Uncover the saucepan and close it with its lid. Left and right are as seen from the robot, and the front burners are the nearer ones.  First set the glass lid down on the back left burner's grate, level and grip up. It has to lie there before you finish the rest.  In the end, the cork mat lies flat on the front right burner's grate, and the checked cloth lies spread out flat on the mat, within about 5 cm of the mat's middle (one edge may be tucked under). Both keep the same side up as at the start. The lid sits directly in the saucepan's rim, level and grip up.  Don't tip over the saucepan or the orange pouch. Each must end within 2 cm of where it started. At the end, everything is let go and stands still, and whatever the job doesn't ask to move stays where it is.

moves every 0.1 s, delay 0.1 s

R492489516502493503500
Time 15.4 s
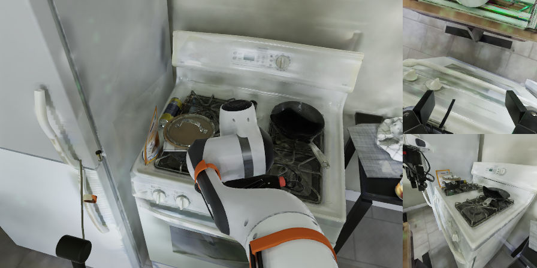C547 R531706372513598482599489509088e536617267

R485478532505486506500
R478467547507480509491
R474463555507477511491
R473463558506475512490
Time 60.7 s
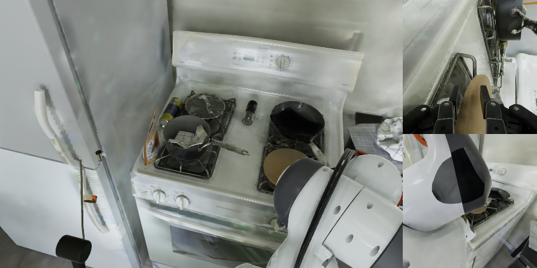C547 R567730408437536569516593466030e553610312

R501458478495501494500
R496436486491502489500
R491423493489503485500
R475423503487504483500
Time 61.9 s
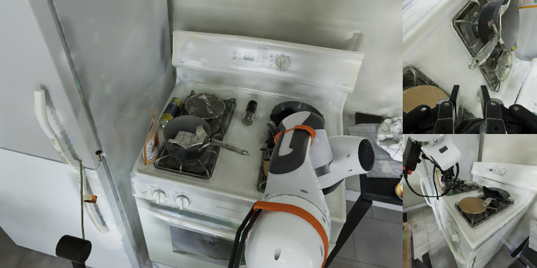C547 R548692414456569558539572443030e519616276

R471490518493500494500
R468493518493501495505
R466496518493503497505
R461498520493504497500
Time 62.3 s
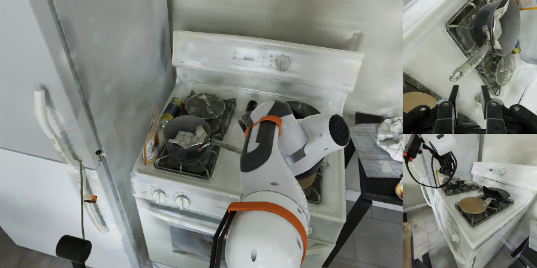C547 R537688420463576554543565437035e516617276

R468500517494503498500
R466504516495504500500
R465509517495506502500
R459512518495507503500
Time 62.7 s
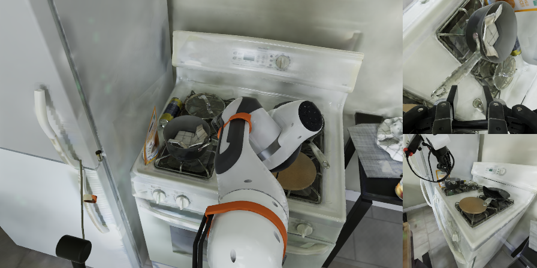C547 R526686423467579553540562433035e514618276

R465512516495505503500
R463514517496505504500
R462517519496506505500
R459519521496506505500
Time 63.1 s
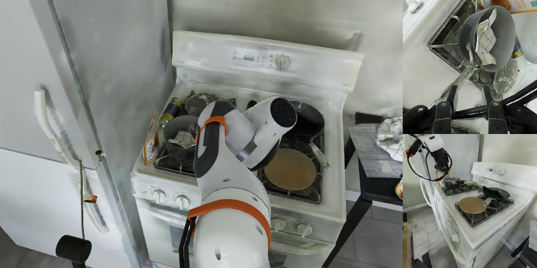C547 R516689427471580552535560428035e513618278

R463518519496505505500
R471521518497503505500
R480522517498501505500
R485524516498500505500
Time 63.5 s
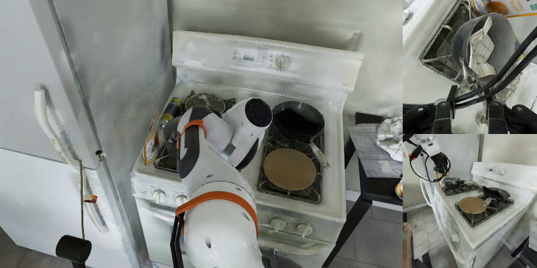C547 R507694430473581552531559425035e514617282

R488523515498500505500
R489520514498500505500
R490517513498499504500
R490514512499499504500
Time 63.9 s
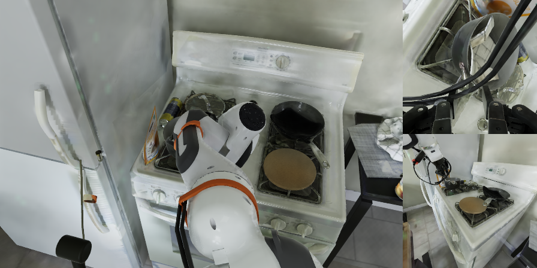C547 R505699432473581552530559425035e515615287

R491513511499499504500
R492513511499499504500
R492513510499499503500
R493511509499499503500
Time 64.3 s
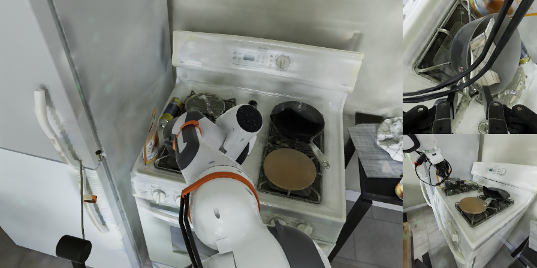C547 R504701434473581552529559424035e517614289

R494509508499499503500
R495507507499499503500
R496505506499499503500
R496505506499499503500
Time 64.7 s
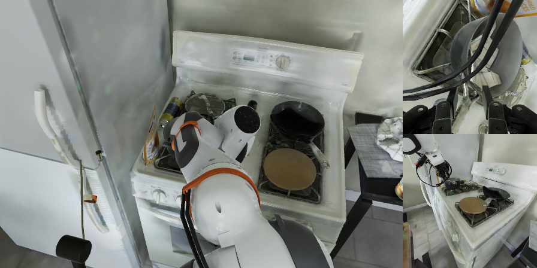C547 R503702434473581552529559424035e517613291

R496505506499498503500
R497504505499498503500
R498503504
R499502502
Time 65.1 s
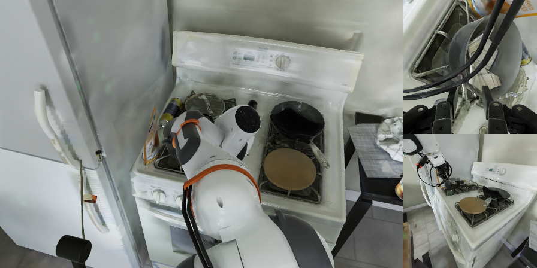C547 R503703435471580552527559424035e518613293

hold
hold
R499499498
R500499497
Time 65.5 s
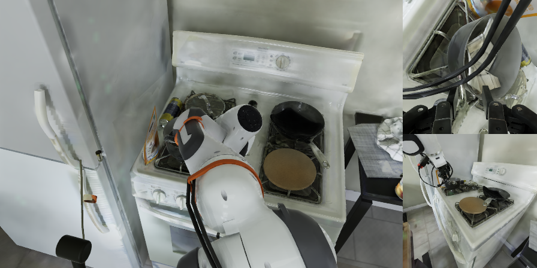C547 R502704436470580551528559424035e519613295

R500499497
R500500497
R500500497
R500500497
R500499497
R500499498
R501499498
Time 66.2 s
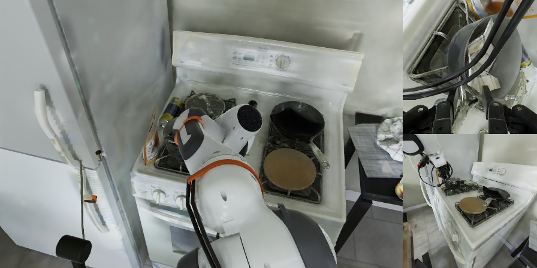C547 R502704436469580551528559424035e519613294

R501500498
R502501498
R502501499
R502502499
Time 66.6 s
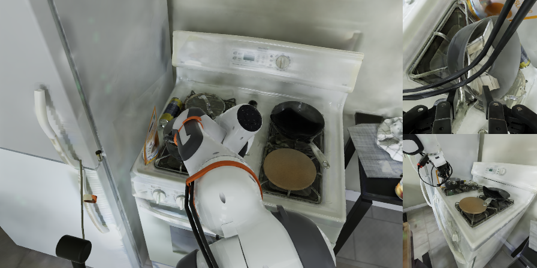C547 R502703436469580551528559424035e518613294

R502502499
hold
hold
hold
hold
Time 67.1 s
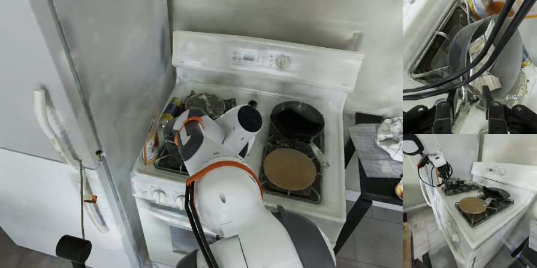C547 R502704436469580551528559424035e519613294

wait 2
R497504503
R496508506
R495511508
R495511508
R496511510
R496510511
R496510513
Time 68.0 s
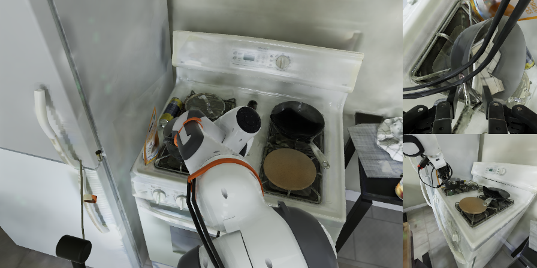C547 R502706436469581550528558424035e519612296

R495510514
R495510514
R496507514
R497504513
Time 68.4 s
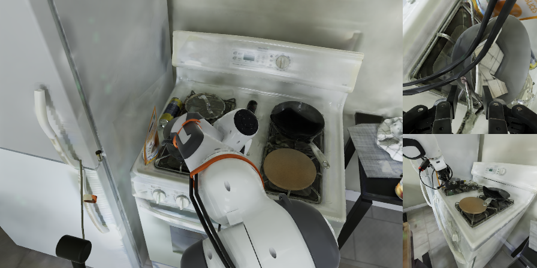C547 R501709436470581550528558423035e521612298

R497501513
R497499512
R497499512
R498499511
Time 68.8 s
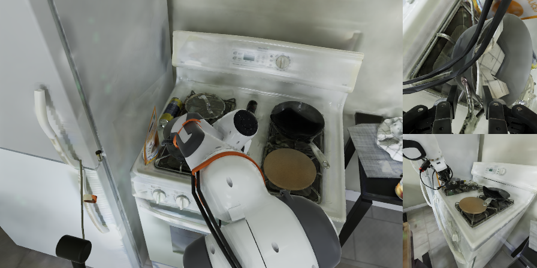C547 R501710437470581550528558423035e521612300

R498500510
R499501507
R500501504
hold
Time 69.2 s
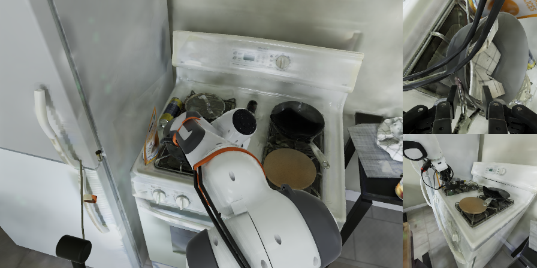C547 R500710440469580551528559424035e522611302

hold
hold
hold
hold
hold
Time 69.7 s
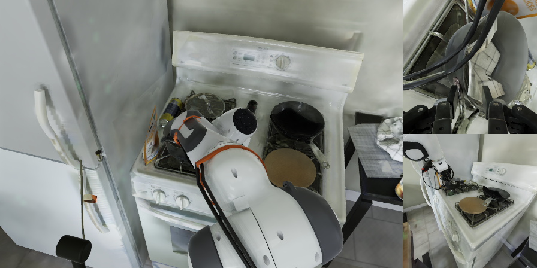C547 R500710440469580551528559424035e523611303

hold
hold
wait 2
R500499498499501499465
R500500498499501499465
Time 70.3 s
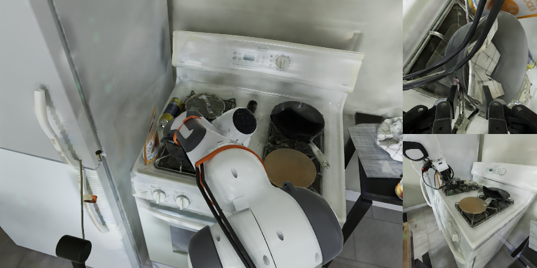C547 R500710440469580551529559425031e523611303

R500500498499501500468
R500500498499501501477
R501501498499501501487
R501502498499501501491
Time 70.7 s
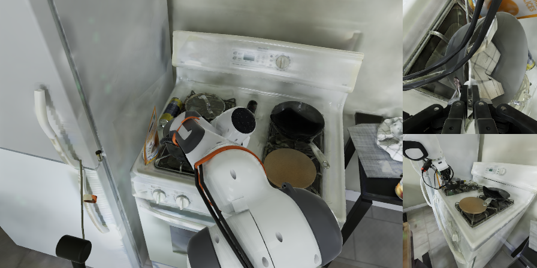C547 R500709440470580551529559425008e523611302

R501502498499501500491
R500501498499500500491
hold
hold
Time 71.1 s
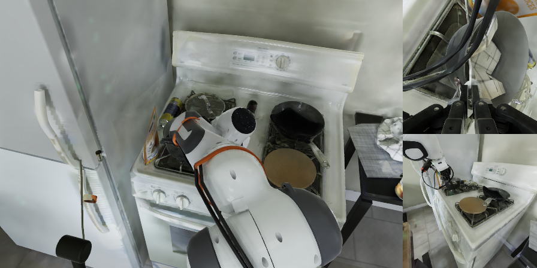C547 R500710440470581551528559424008e522611302

hold
hold
hold
hold
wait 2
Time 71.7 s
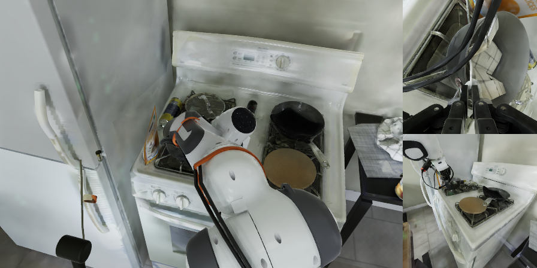C547 R500710439470581551528558424008e522611302

R502492496
R505484491
R508475487
R510470485
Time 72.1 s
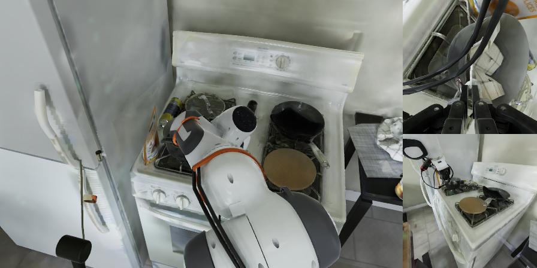C547 R501707438469581550529558423008e520612299

R508476487
R505484491
R502492494
R500496497
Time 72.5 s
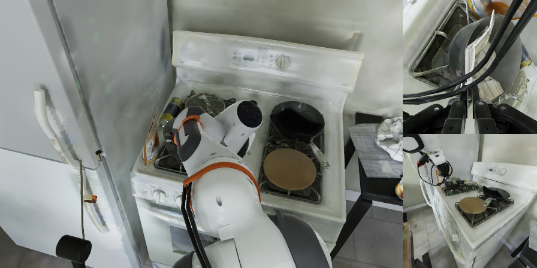C547 R503702435471581550529557423008e517613293

R499497499
R499497500
R499497501
R499498501
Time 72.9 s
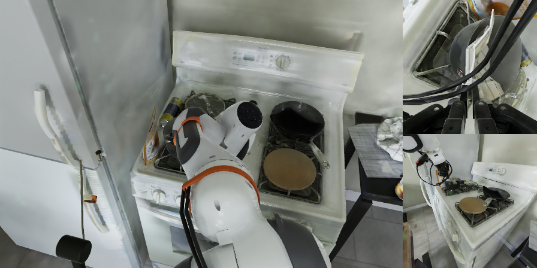C547 R503701435470581550528558423008e517614291

hold
hold
hold
hold
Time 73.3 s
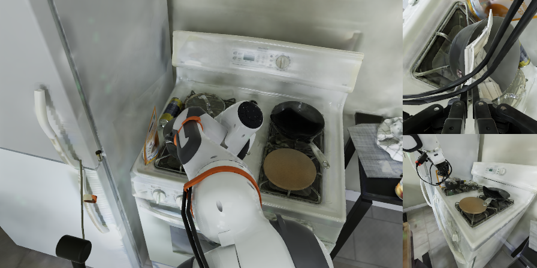C547 R503701435470581550528558423008e517613291

hold
hold
hold
hold
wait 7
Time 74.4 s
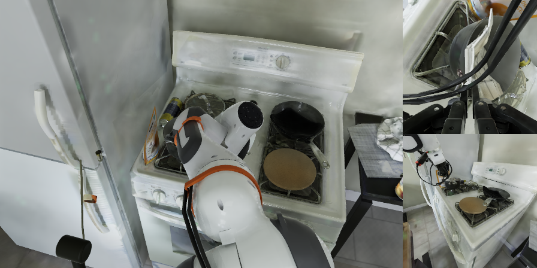C547 R503701435470581550528558424008e518613291

hold
R498481504504499501491
R497463507507498501491
R497445508510496502491
R497435507511496502491
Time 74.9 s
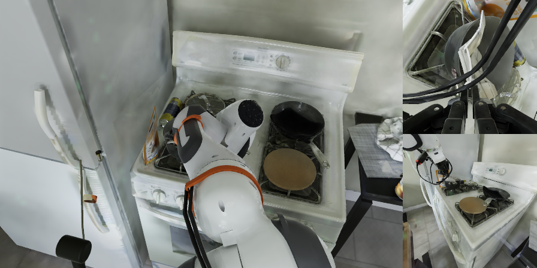C547 R503695437469578554529562427008e518613290

R497432504511495502491
R496432501510495503492
R497432499510494503492
R498433499510494503492
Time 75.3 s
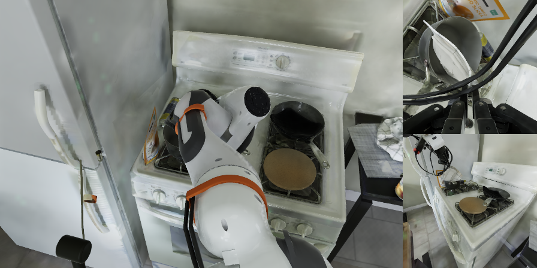C547 R503678440468572561530569435008e518614285

R506435499510494504492
R514438499511493504492
R524450499509494504492
R531461499506495505492
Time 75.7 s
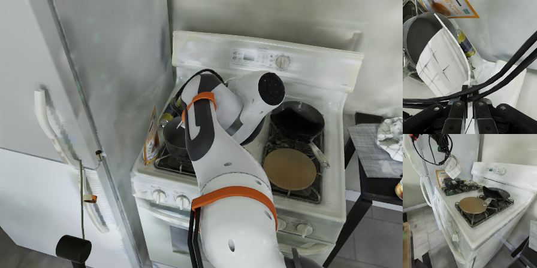C547 R508658442464563569531577445008e519615281

R527473499504496505492
R529481499503496505492
R532485500503496504492
R529488500503496504492
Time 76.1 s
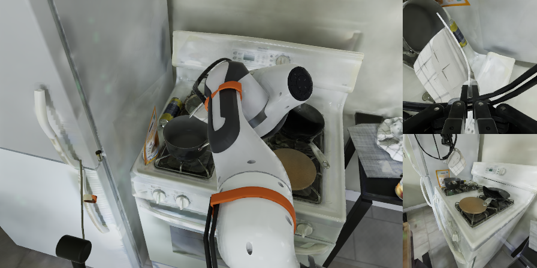C547 R520652442463560571530580448008e521614281

R533489501503497504492
R535490502503497505492
R532490502503497505492
R535492501503496505492
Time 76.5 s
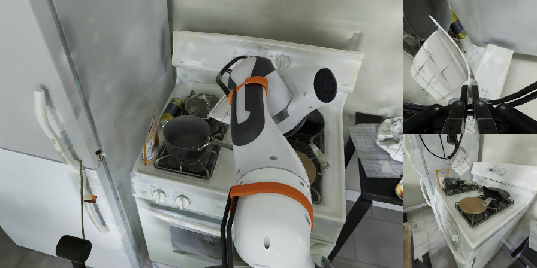C547 R532651442462558572529581450008e524613282

R537493501503496504492
R533494501503496504492
R535496500504497504492
R533498499504497505492
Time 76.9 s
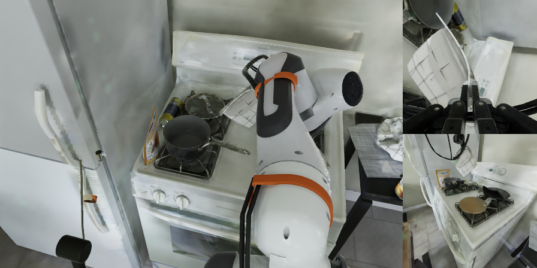C547 R544651443461556573528582451008e527612284

R531499498504497505492
R520497498503496504492
R516497498503496504492
R512495499503497503492
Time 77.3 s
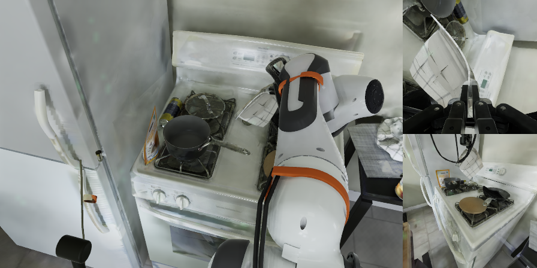C547 R553653442460555574527584452008e529611286

R512495499504497504492
R511494499504497504492
R509494499503497504492
R508494499503497503492
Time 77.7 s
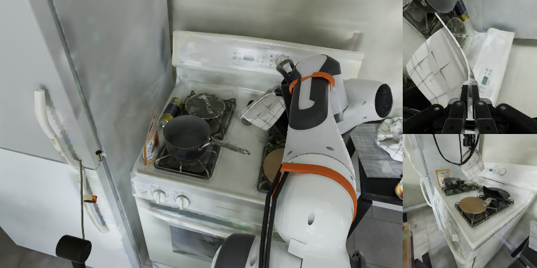C547 R558655442460554574527584453008e531611287

R506493499503497503492
R506493499503497503492
R506493499503497503492
R504492499503497503492
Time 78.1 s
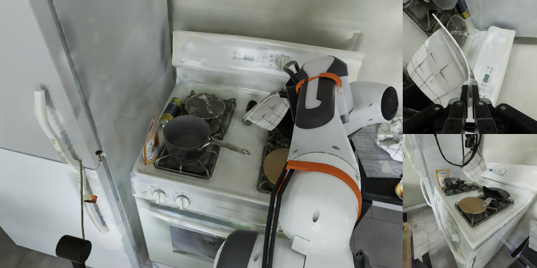C547 R561656441460554574527584454008e532611288

R501491500503497503492
R498490500503497504492
R497490500503497504492
R497490500503497503492
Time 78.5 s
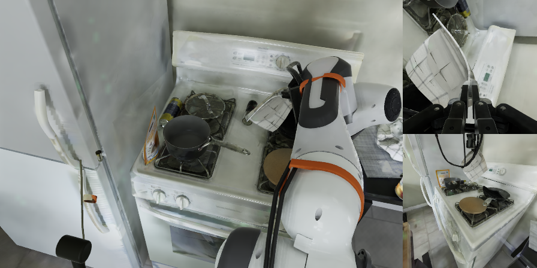C547 R562656441459553574527585454008e532611288

R499492500502498502492
R500495500
R499498500
hold
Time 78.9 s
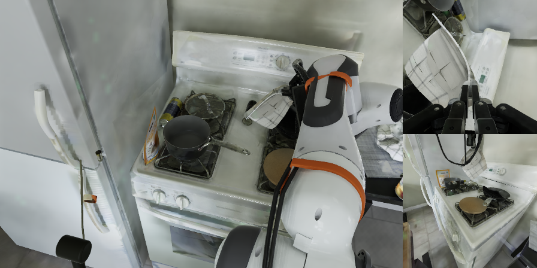C547 R562654441457551575526586456008e532611289

hold
hold
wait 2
R491512501503502501492
R482524501506505503492
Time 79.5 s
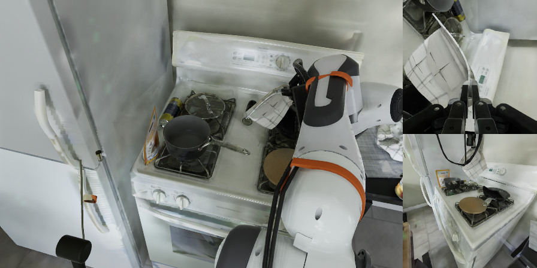C547 R561653441456549575525587457008e532610289

R483527500505505502492
R483537496506507502492
R483540493507509502492
R487533491506508501492
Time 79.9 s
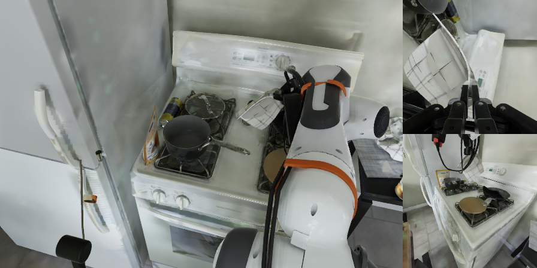C547 R556660444456543579519590462008e532611289

R494538485504506500492
R502540481502504499492
R507537481502504499492
R513540478501503499492
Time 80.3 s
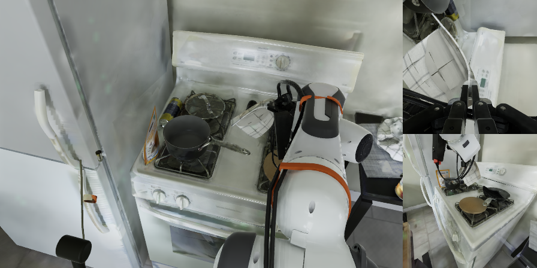C547 R554672442458537583516593466008e532611288

R517541477501502499492
R516538479
R518537477501500500492
R520535476501498500492
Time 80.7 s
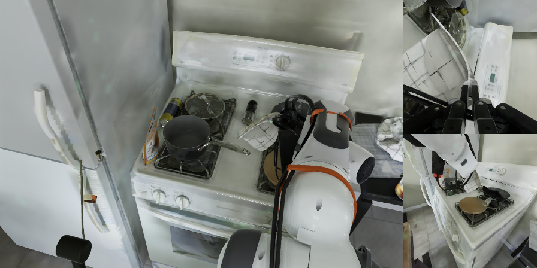C547 R559682437460537584516593467008e533610289

R519531477
R523531475500497500492
R524532473499497500492
R522531473499496500492
